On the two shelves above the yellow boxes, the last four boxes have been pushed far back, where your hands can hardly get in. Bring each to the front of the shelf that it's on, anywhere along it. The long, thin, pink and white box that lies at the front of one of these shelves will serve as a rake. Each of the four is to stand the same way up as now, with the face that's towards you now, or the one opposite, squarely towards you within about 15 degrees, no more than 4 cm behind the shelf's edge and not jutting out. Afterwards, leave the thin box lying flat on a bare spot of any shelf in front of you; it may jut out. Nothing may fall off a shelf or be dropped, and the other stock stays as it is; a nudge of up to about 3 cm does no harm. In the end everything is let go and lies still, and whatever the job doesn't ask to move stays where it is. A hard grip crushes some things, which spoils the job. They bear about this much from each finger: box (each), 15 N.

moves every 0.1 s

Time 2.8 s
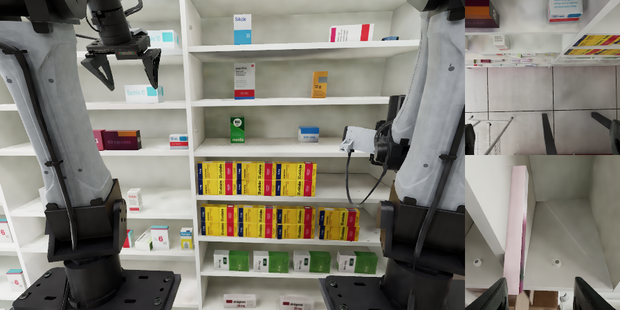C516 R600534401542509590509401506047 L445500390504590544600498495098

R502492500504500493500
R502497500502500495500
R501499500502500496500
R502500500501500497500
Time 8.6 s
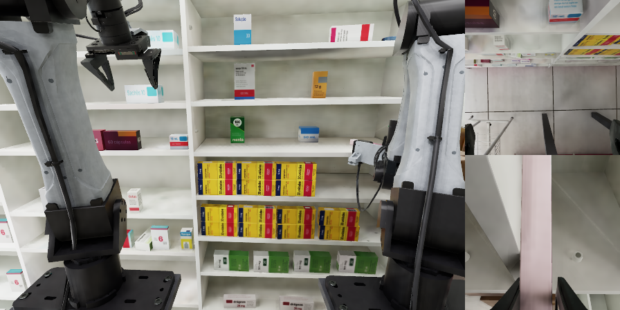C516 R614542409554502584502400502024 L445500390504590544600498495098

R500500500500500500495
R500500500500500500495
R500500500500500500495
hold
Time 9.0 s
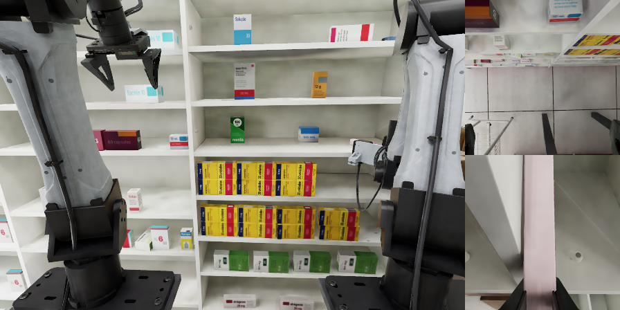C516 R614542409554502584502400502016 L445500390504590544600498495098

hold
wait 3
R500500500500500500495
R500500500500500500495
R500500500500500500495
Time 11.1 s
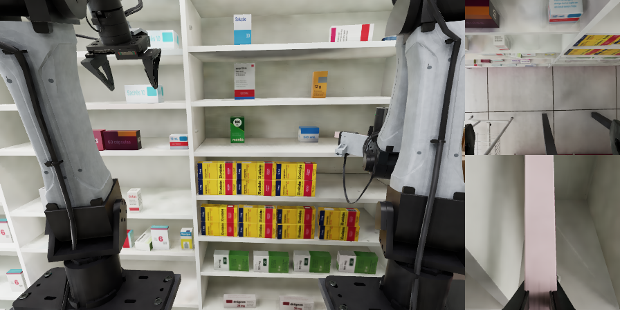C516 R601536411546502589501400502013 L445500390504590544600498495098

R467504504495496501500
R467506505492496499500
R465507506490495497500
R474508504491497497500
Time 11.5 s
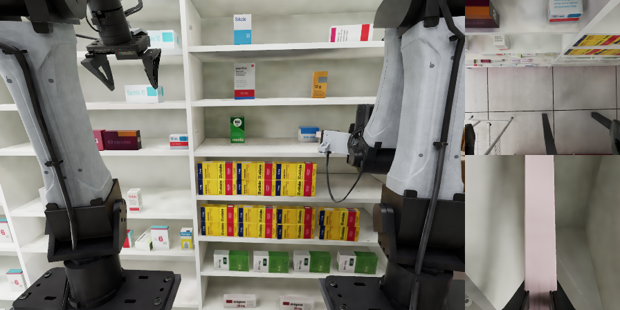C516 R589535414539505592501400505013 L445500390504590544600498495098

R474504506491497495500
R474502509491497494500
R468498515491497493500
R466495517491497493500
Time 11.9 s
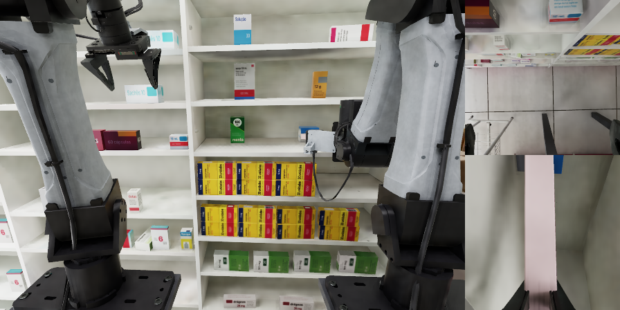C516 R579535418533509594497401511013 L445500390504590544600498495098

R468500519489499492500
R468505520488501492500
R478507514489502493500
R478509515489502493500
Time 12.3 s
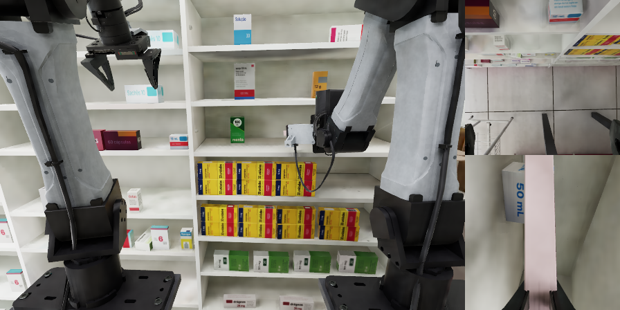C516 R568532426530511595491401515013 L445500390504590544600498495098

R477514516489502492500
R473513519489501492500
R469510521492500495500
R472507519495501497500
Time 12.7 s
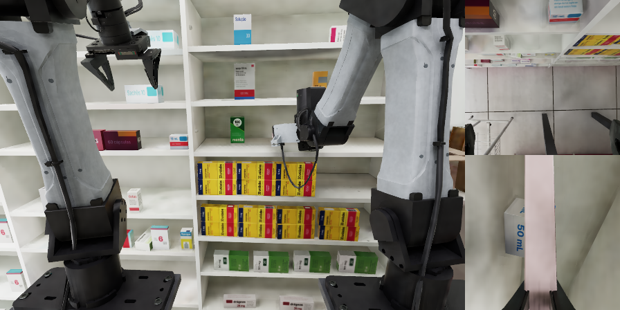C516 R559532433529515595487403519013 L445500390504590544600498495098

R475507518497501498500
R484509510497502498500
R487508508497502499500
R488507507497502499500
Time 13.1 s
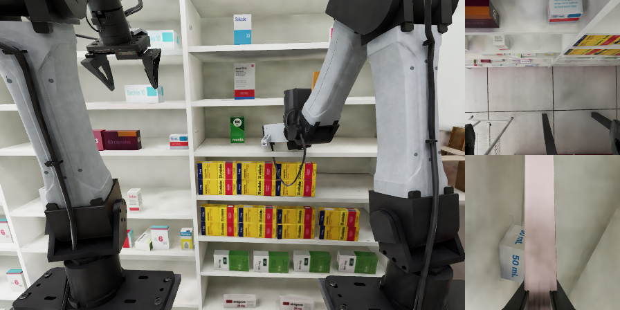C516 R553532437529514595487403519013 L445500390504590544600498495098

R486505509
R486507508
R490508505497501499500
R489505505498499500500
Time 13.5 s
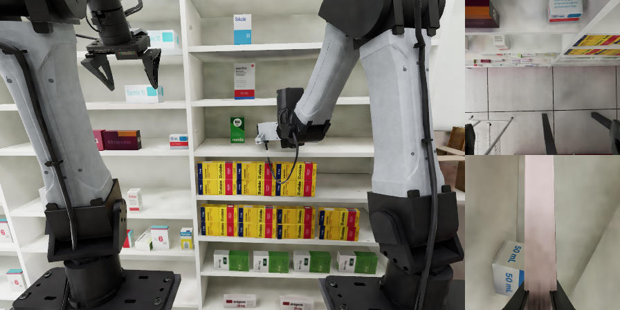C516 R549532440528514595487403518013 L445500390504590544600498495098

R486501507500497500500
R487500506500497500500
R489503504
R493504501
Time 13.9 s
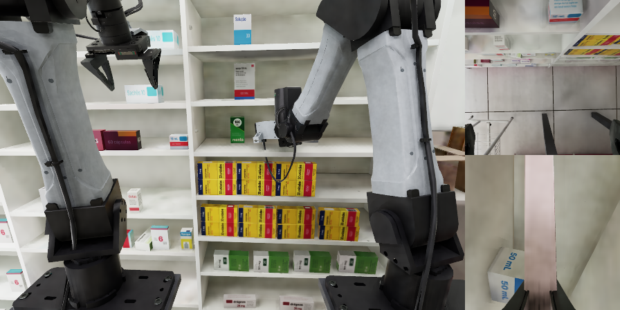C516 R548531441527513595487402517013 L445500390504590544600498495098

R494504501
R494504501
R494504501
R494503501
R496502500
R498501500
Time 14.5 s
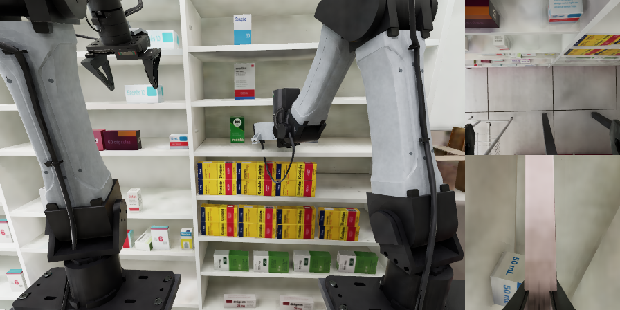C516 R546532441526513595487402517013 L445500390504590544600498495098

hold
hold
R496504503498501499500
R492508506496502498500
R484507511496502499500
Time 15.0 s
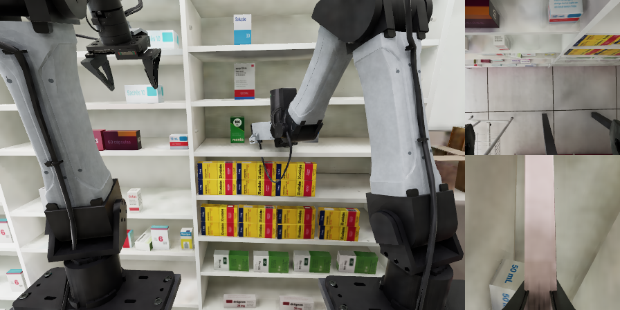C516 R544532443525514596486403518013 L445500390504590544600498495098

R480507512497502499500
R480505511498501499500
R481505510499500500500
R488505506
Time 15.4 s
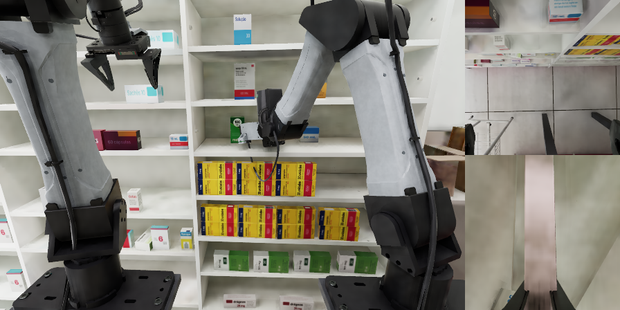C516 R535533447523515596485403519013 L445500390504590544600498495098

R493504503
R494503500499501500500
R491502500499500501500
R489498501501492501500
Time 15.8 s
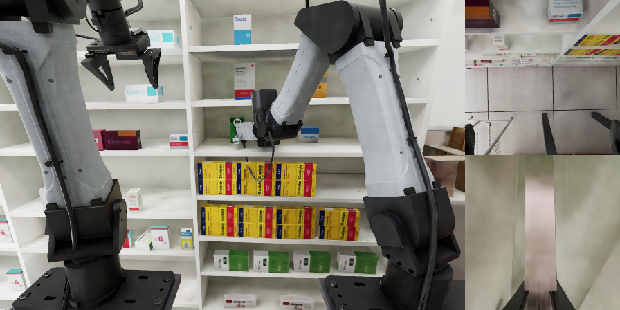C516 R531533448520515597485403518013 L445500390504590544600498495098

R488496502502484501500
R492493501504478501500
R495490498505475500500
R500489496504476499500
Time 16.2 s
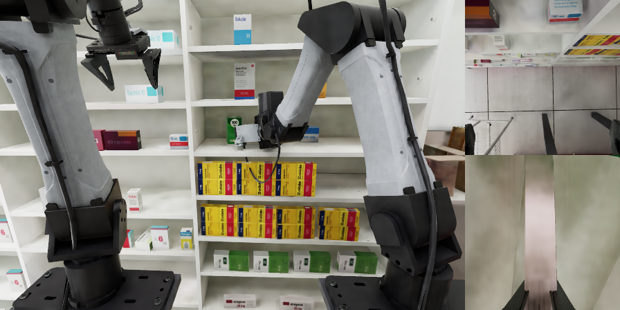C516 R528535449505516599484403516013 L445500390504590544600498495098

R498485495505477499500
R492485494504481499500
R488486493504484499500
R478487492503486499500
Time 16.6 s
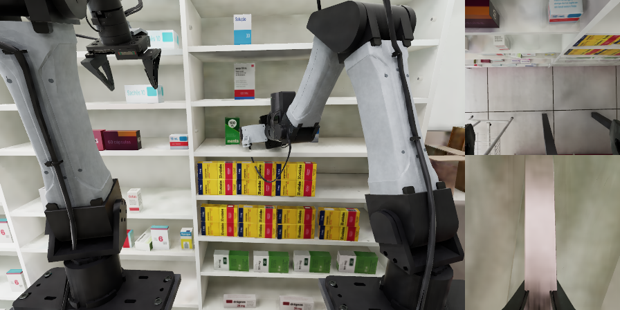C516 R528535450487515598482403513013 L445500390504590544600498495098

R470488492503487499500
R475488492503490499500
R479486491504486500500
R487485490504483500500
